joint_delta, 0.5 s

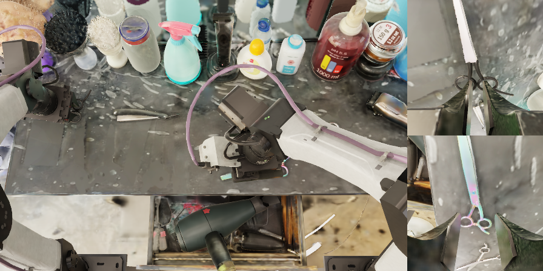R joints 45 104 68 -48 -7 -53, 231 -86 35, -1 16 -99, 99 15 2, 46. L joints 9 99 61 -33 -5 -71, 358 348 40, 30 14 -94, 95 -17 28, 14. Camera 6 4 848, 33 4 -94, 1 -100 -4

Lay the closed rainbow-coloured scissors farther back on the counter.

R505528482529504495501 L496522482551506504486
